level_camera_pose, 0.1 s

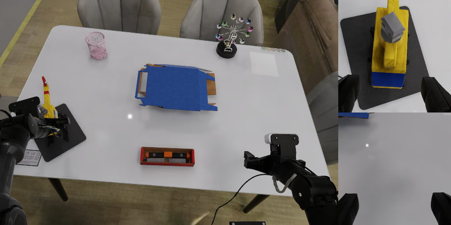R 333 618 231, -1 78 62, 100 0 2, 74. L -334 692 331, -12 89 45, 94 -4 34, 64. Camera 814, 8 86 51, 100 -9 0
R583655308499578562600500502074 L416673333488589545594496534064

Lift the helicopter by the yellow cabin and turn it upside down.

R583655308499578562600500502075 L412675341483584551595500532065
